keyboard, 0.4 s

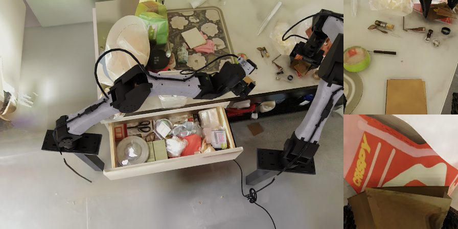R 575 881 640, 7 100 -3, 82 -8 -56, 73. L 297 815 538, 68 44 58, 64 2 -76, 94. Camera 1340, 2 91 41, 100 -2 0

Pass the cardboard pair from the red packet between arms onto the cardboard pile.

R> a35 r28 s8 k3 e3 j2 x6
